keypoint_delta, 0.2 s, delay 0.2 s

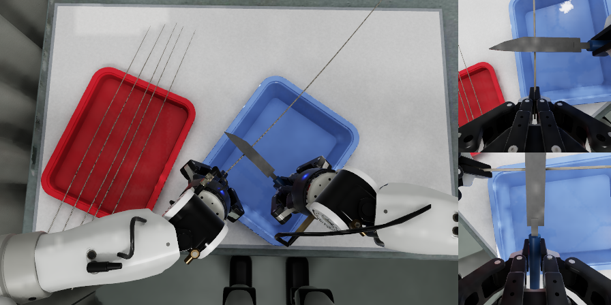R 94 679 41, -27 95 15, 67 7 74, 16. L -21 678 56, 16 91 39, 70 17 -69, 4. Camera 837, -1 99 15, 100 1 0

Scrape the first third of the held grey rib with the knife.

R478506480510501511489498488 L500500500497499503504500497
